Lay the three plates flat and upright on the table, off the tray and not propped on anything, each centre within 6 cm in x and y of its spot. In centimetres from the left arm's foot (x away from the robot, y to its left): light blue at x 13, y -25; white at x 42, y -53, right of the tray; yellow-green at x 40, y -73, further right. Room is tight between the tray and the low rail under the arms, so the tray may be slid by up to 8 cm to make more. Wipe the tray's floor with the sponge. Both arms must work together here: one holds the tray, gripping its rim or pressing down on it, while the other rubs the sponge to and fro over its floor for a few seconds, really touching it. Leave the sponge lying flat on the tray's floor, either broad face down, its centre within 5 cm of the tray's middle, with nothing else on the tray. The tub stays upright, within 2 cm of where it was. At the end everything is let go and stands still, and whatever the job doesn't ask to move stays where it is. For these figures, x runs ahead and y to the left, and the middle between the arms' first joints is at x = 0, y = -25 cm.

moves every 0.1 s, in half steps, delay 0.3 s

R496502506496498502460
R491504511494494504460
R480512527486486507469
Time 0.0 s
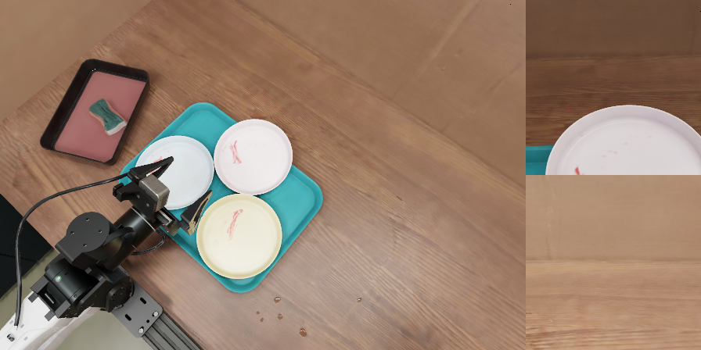C569 R564641229562502578578501438094 L469645308563508577577502436095

R471510540479480509486
R463502552475474510494
R460484556475472508500
R460478558478472507500
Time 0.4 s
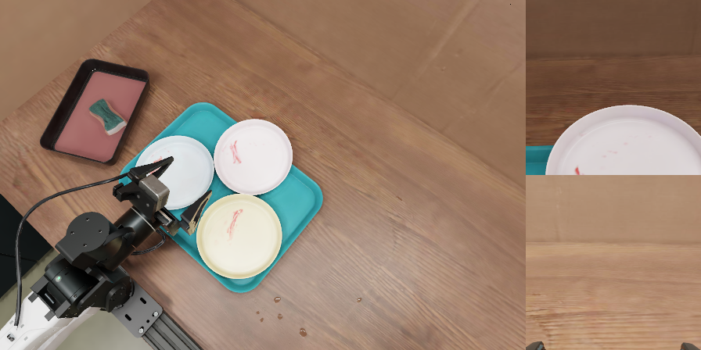C569 R562646232558511581581501442045 L469645308563508577577502436095

R460480560477470509500
R458486561475470510500
R456484565475468510500
R453482569477466511500
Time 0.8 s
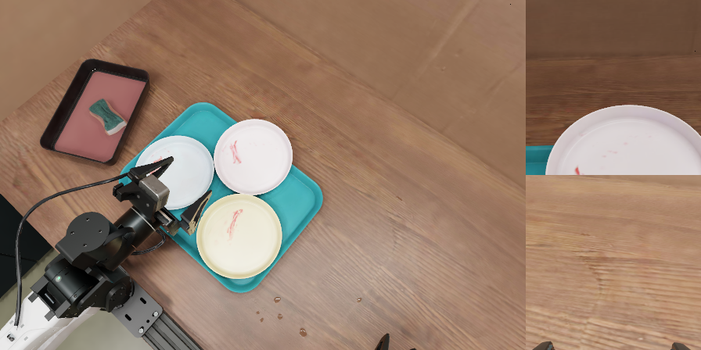C569 R555651240543532585589499455042 L469645308563508577577502436095

R453482571477466511500
R453484571479466513500
R451484573479464513500
R451484573479464513500
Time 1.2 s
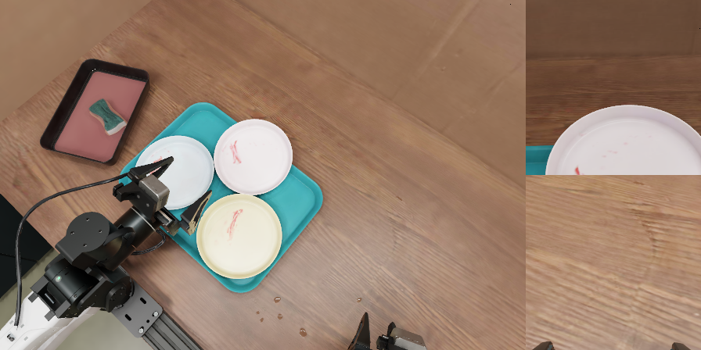C569 R549655249526552581595500469042 L469645308563508577577502436095

R449486575479464515500
R449482579483464515500
R449486579481462515500
R447488577481462517500
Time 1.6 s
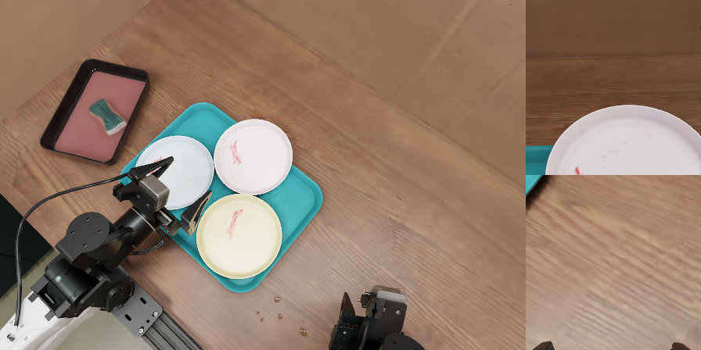C569 R542660257508570571599505484042 L469645308563508577577502436095

R447490579481462517500
R447490581483462517500
R447492581483462517500
R447492577483464517500
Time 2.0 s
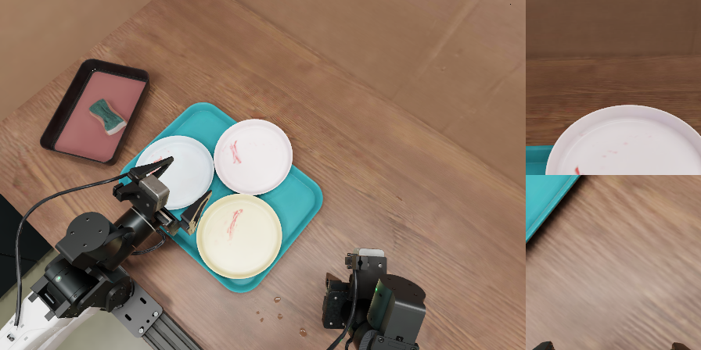C569 R535664266490582556599514498042 L469645308563508577577502436095

R451490571487468517500
R458488563493472514500
R464488554495476512500
R469488548497478512500
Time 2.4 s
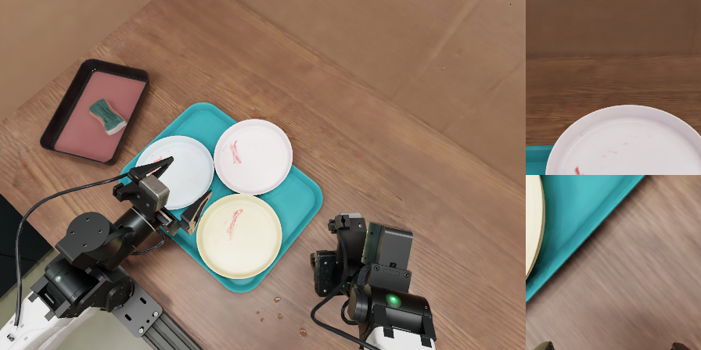C569 R529667276474589537596524511042 L469645308563508577577502436095

R471490544499482510500
R473490538501484508500
R476490534499486508500
R478488531502488506500
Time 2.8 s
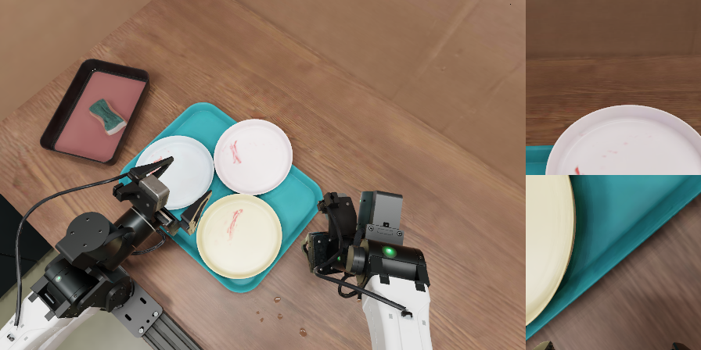C569 R525668281465590526594531517042 L469645308563508577577502436095

R480490533502488506500
R478492531501488508500
R480492533501490508500
R482492525504492506500
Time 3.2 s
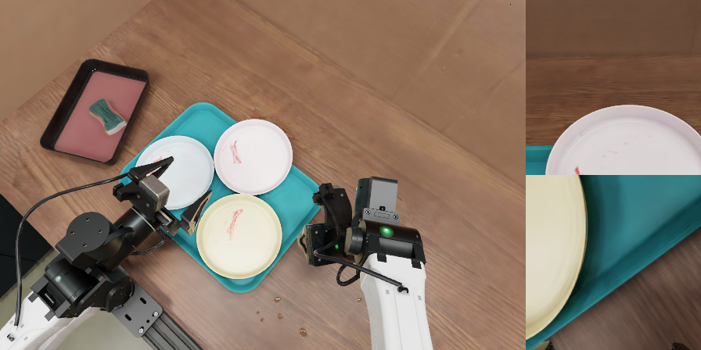C569 R523668284462590521592534520042 L469645308563508577577502436095

R482490523506492504500
R485488521508494505500
R485488519506494504500
R487490519506494504500
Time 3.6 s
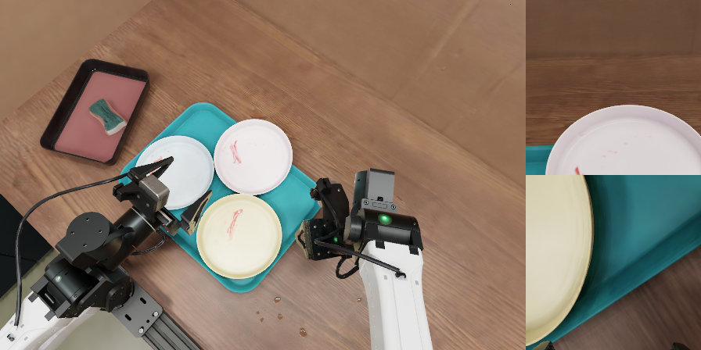C569 R522669285460590518591536522042 L469645308563508577577502436095

R487490519506496504500
R489492515504496502500
R493496510
R498498506
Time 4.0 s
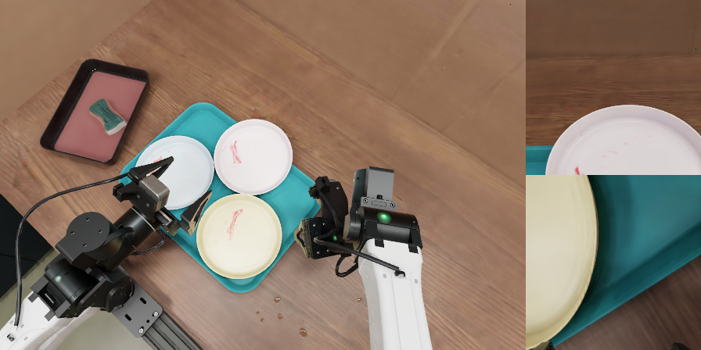C569 R522668286459590518590536523042 L469645308563508577577502436095

hold
hold
hold
hold
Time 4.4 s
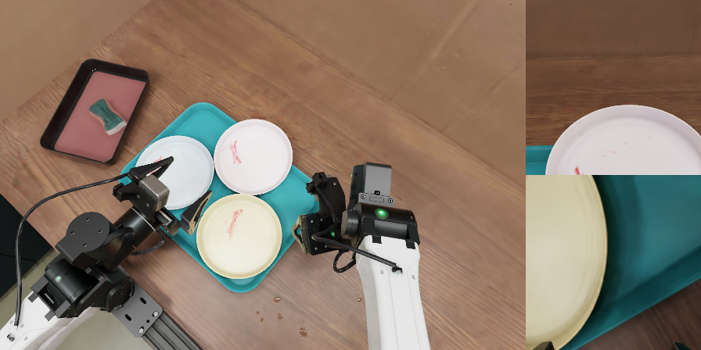C569 R520668288458589519590537525042 L469645308563508577577502436095

R492508505
R483518513
R468538524
R462550532
R472538522
R481538513496506500500
R487536515500508500500
R491530509500508498500
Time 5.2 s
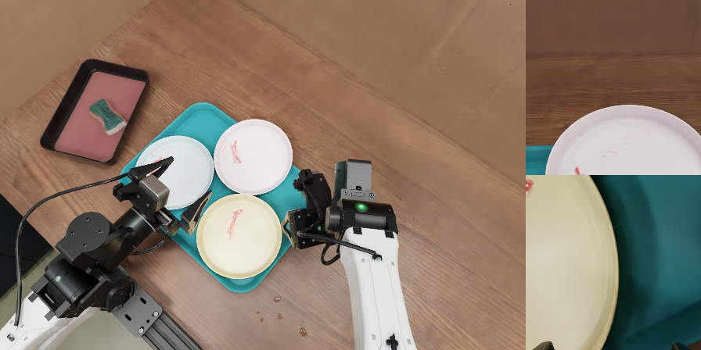C569 R515673291457589518589537529042 L469645308563508577577502436095

R488538497494506500500
R491542491492506499500
R491548489490506499500
R493548486490506499500
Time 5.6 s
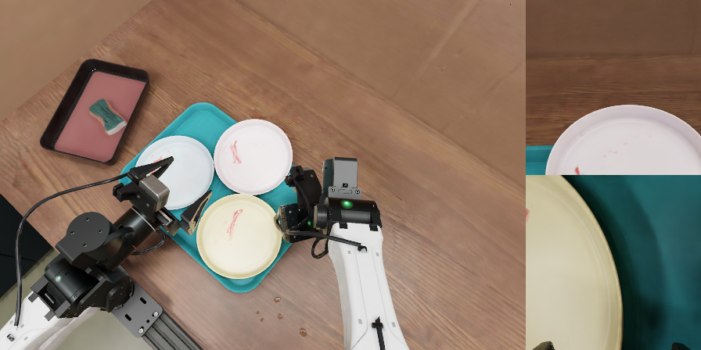C569 R512677295457588521589536529042 L469645308563508577577502436095

R495540484490506497500
R497536482490506497500
R497536484490506497500
R499540484490506497500
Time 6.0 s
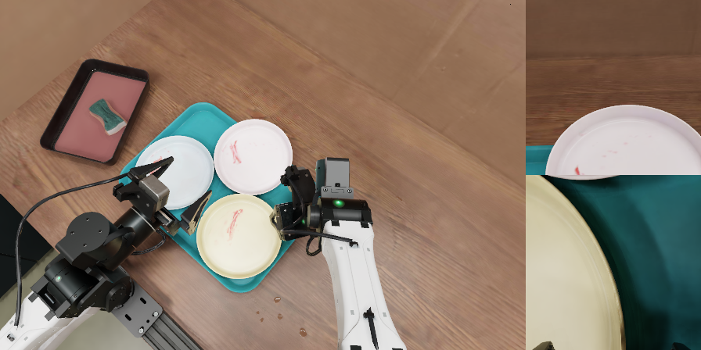C569 R510680297457588521588536529042 L469645308563508577577502436095

R499542484490506497500
R499538482490506497500
R501532482490506497500
R503528480492506497500
